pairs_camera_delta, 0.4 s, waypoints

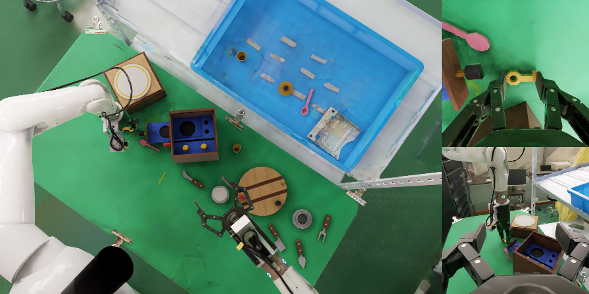R -35 110 1159, -65 -73 23, 76 -64 12, 93. L -333 -68 1552, 0 16 99, -100 0 0, 42. Camera 1539, 0 -16 -99

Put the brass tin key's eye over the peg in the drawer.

L: position x=+1 y=-5 z=-24 rotation rx=+0.1 ry=+0.2 rz=-0.3 grip=-13
